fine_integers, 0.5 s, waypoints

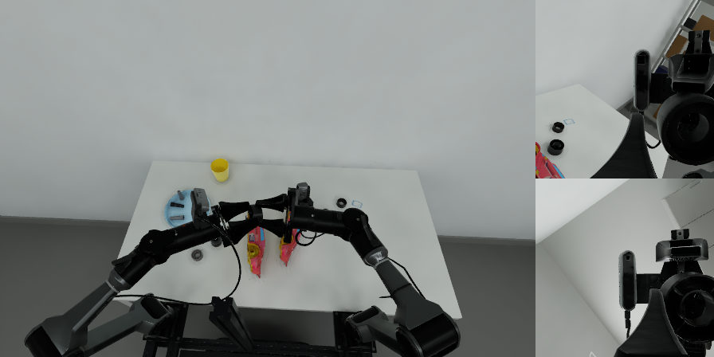R 190 -3 409, 7 100 -1, -50 3 -87, 46. L 184 26 414, 42 -91 -2, -80 -38 45, 66. Camera -134 -39 1023, 57 3 -82, 5 -100 -1
19036,-265,40879,-15208,4669,3534,4647,18351,2576,41437,16320,-5653,11723,6646

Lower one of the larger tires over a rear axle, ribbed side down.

19036,-265,40878,-15209,4659,3518,3566,18240,2482,41415,16288,-5714,11775,3522
